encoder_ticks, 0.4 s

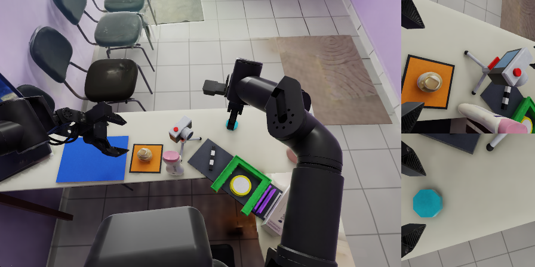R joints 73 -163 -40 -62 -67 37 47, 569 -222 53, 0 0 -100, 95 -31 0, 71. L joints -128 55 -147 -108 65 11 -31, 464 174 134, 15 -55 -82, -98 -16 -8, 102. Camera 81 -72 919, 45 -2 -89, -4 -100 0
2875,198,1594,1341,1283,2464,2586,71,589,2677,375,822,2782,2177,1696,102

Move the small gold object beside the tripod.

2875,198,1594,1341,1283,2464,2586,72,507,2808,271,690,2857,2213,1816,103
